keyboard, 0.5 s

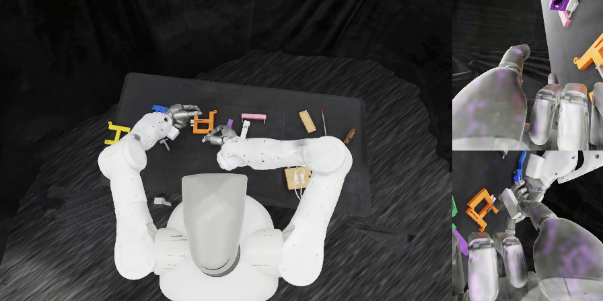R -81 1075 396, -77 62 15, -57 -56 -60, 14, tips -41 -84 195, -41 -105 196, -24 -78 98, -3 -82 92, 18 -87 80. L -135 1168 542, 97 23 4, -21 77 61, 52, tips -50 63 200, -49 125 200, -25 75 101, -5 78 96, 15 80 86. Camera 1288, -1 96 30, 100 1 0

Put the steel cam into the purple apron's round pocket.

R> d17 r9 w5 k5 e10 j5 x14 L> d15 r9 s9 i4 e9 j7 z3
